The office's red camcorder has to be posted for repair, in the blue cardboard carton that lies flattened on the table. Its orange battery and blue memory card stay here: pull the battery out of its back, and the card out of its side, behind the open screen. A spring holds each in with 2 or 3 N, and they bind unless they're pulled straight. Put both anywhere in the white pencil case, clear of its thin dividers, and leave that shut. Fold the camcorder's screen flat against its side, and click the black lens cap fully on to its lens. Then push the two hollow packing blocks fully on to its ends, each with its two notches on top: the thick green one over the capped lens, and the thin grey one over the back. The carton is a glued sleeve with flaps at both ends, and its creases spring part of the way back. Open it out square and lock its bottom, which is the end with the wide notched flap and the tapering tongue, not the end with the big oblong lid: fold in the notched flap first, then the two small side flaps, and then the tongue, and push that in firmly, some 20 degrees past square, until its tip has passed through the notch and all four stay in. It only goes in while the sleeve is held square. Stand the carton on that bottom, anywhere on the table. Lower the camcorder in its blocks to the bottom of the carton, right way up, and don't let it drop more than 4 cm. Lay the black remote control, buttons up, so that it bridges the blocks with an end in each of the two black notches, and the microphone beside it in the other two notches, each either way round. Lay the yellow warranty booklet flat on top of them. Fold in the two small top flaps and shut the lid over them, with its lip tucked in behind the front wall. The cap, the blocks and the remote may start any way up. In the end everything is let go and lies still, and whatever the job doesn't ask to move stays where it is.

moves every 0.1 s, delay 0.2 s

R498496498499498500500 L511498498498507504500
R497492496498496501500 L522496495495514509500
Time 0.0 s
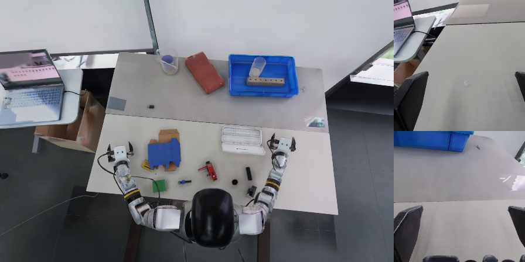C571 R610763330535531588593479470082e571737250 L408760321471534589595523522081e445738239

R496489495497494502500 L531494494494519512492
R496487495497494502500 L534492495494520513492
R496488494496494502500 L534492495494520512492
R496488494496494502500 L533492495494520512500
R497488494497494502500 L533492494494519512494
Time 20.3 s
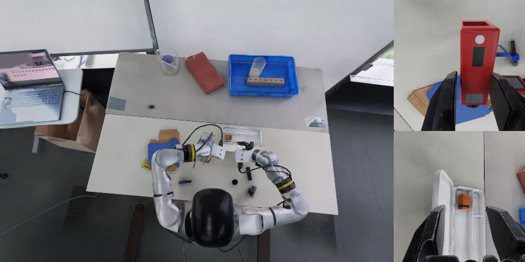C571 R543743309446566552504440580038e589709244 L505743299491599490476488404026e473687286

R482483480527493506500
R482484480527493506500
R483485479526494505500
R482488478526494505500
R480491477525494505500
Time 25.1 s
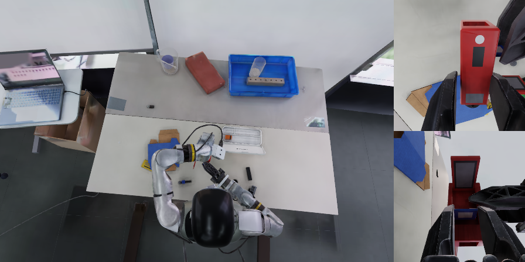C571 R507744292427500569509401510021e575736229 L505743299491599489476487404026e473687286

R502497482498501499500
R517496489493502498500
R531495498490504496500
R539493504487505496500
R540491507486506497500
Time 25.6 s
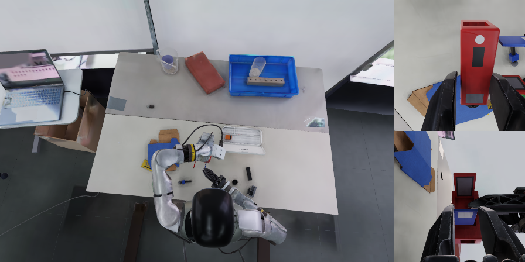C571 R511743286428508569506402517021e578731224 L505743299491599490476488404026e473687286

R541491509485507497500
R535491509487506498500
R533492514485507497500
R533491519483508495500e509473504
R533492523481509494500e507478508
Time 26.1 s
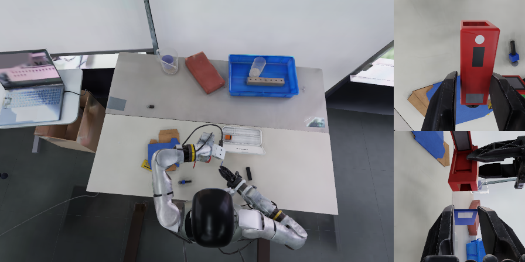C571 R527741288435528571502408538021e588715224 L505743299491599490476488404026e473687286

R531491526481510494500
R530493528480509493500
R531494529479510493500
R532495529479511493500
R532496528479511493500
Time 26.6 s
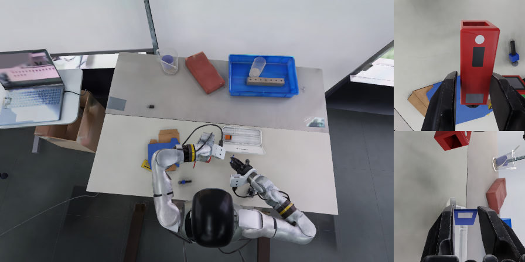C571 R539738297446554565499423564021e590706230 L505743299491599490476488404026e473687286

R531499527478511493500
R531504526477512493500
R528511525476513493500
R525517525475513493500
R520523527476512492500
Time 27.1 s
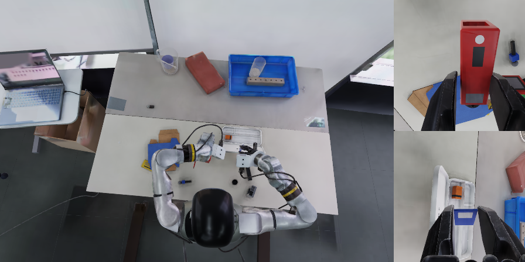C571 R548736309458575551502445583021e589703245 L505743299491599490476488404026e473687286

R518527529477513490500
R514530528479512490500
R511525526483511491500
R511521522486510493500
R511510515493508495500
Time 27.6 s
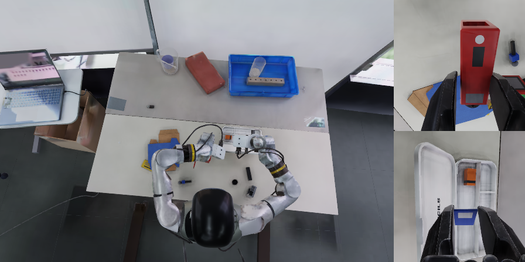C571 R550748319471592525508476597021e582708263 L505743299491599490476488404026e473687286

R509506514495507497500
R506503514496505497500
R503502516497505498500
R505502514497505498500
R505500512498504498500
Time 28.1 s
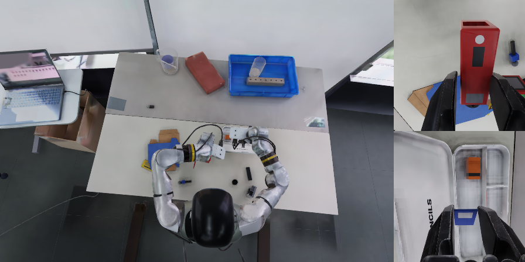C571 R551754323477596515513488598021e574710271 L505743299491599490476488404026e473687286

R504499512498503499500
R504499512499503499500
R503499512499504499500e488491510
R504497510500503499500e491490508
R503495508
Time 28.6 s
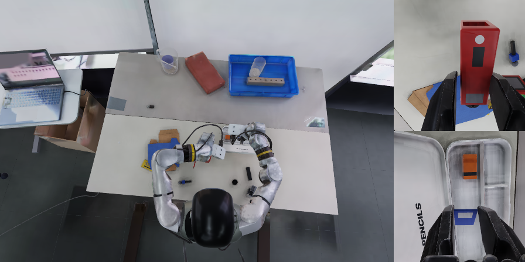C571 R552758326480598509516494599021e570710275 L505743299491599490476488404026e473687286

R502495505
R501493506
R501491507502502501500
R501491507502502501500
R500494505
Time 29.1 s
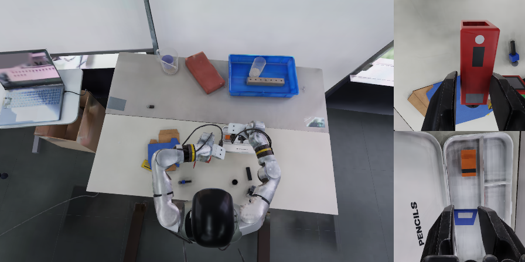C571 R552758327481598508517495598021e568708277 L505743299491599490476488404026e473687286

R500496503
R500497502
R500498501
hold
hold
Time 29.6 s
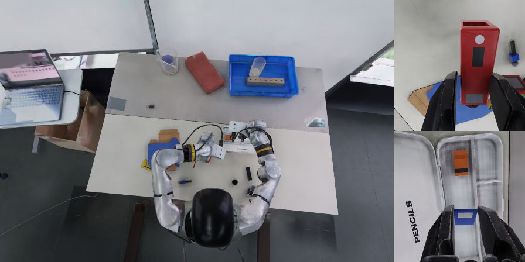C571 R553757328481598510518494598021e567708277 L505743299491599490476488404026e473687286

hold
R499509500
R499517500
R499521500
R501520499
R502515499
R503513499
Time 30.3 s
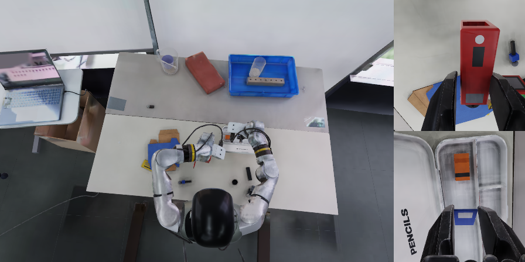C571 R551761328479597510518494598021e566710277 L505743299491599490476488404026e473687286

R503513498
R503513498
R503513498
R502513498
R503513497
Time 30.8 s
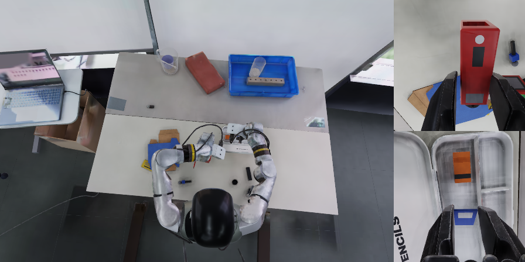C571 R551765329479597511518493598021e565712277 L505743299491599490476488404026e473687286

R503510497
R503507497
R503505497499499498514
R503505497499499498507
R503505497
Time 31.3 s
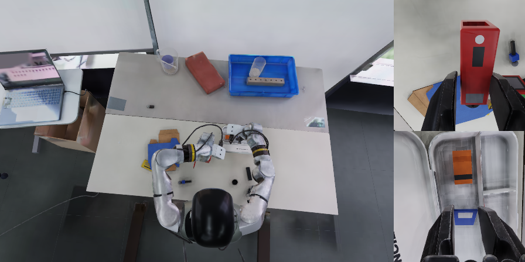C571 R551767329479597511518493598025e564712278 L505743299491599490476488404026e473687286

R503505497
R502503498
R501502499
hold
hold
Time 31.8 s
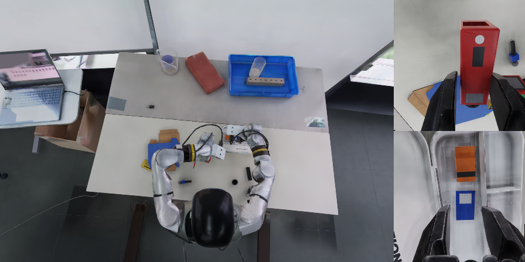C571 R552768328480598510518494598028e565712277 L505743299491599490476488404026e473687286

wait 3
R500488500
R500476500
R500457497503499501500
R499445496506498503500
R499451488511494507504
R496462482515491510500
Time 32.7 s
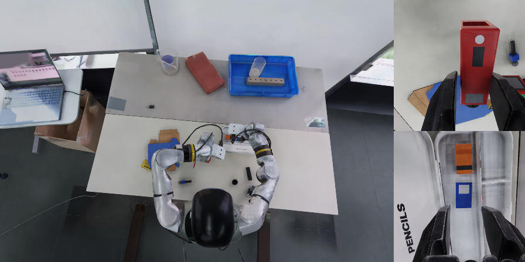C571 R555757327482598512517491598028e570709274 L505743299491599490476488404026e473687286

R497469479519489511506
R494469480520489511500
R492469482522488511506
R491470482522488512505
R489473482522488512506
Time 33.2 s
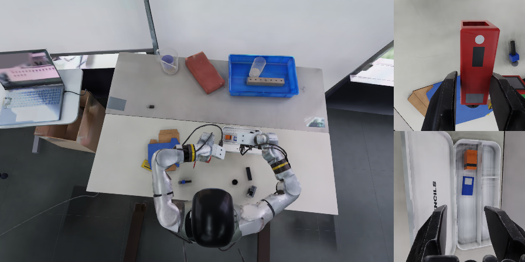C571 R556746317470590530507471595036e584704259 L505743299491599490476488404026e473687286

R488475483522489512500
R485477484523489511506
R484479484523488511500
R482481485523488511505
R482484484522488512500
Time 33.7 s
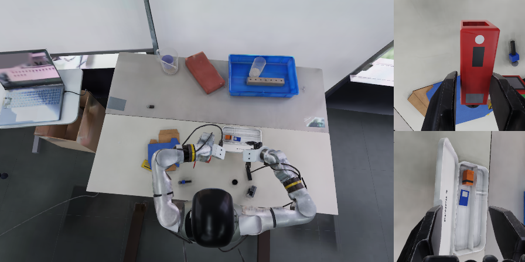C571 R554741308454574548499445584045e590697244 L505743299491599490476488404026e473687286

R482487483522488511505
R483489482521489510500
R482493482520489509500
R483497481519490509500
R481500481519490509500
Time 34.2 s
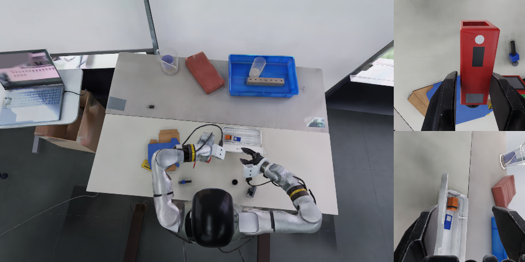C571 R547737300436549559496421562051e590692238 L505743299491599490476488404026e473687286

R480503482518490508500
R475506485518490508507
R474509488518491507507
R471511490517491506500
R473511494515492505500
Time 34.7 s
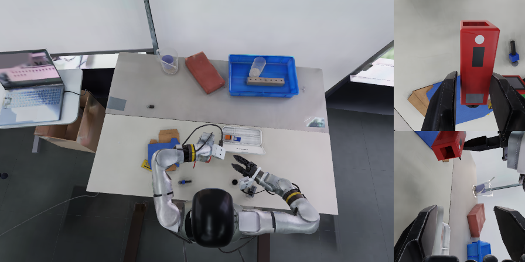C571 R536738294422522559501407536057e590700237 L505743299491599490476488404026e473687286

R477511496512494503500
R488510497506497501500
R490508497505498501500
R491506498505498502500
R489505498505498503500
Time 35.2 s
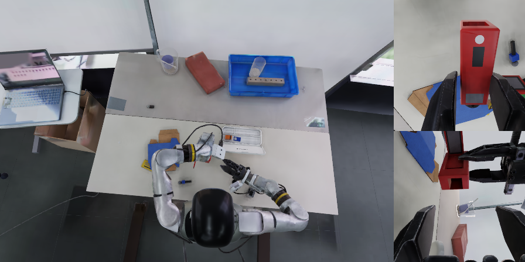C571 R527742293416508554504402520057e589715238 L505743299491599490476488404026e473687286

R491505499504498501500
R492504499503498501500
R493504498503499502500
R493504498503499502500
R493503498503499502500
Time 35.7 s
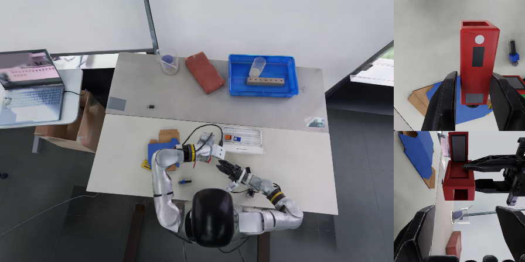C571 R522743293414502551506401513057e587720239 L505743299491599490476488404026e473687286

R495502499
R498501499
hold
hold
hold
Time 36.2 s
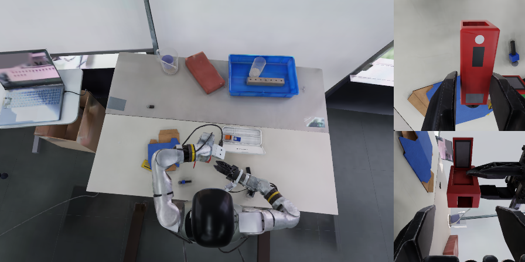C571 R520744292414499550506401510057e585723240 L505743299491599490476488404026e473687286

hold
R491499503499499502500
R484499506499499503500
R485501506
R488503506
R489502506
R489500506
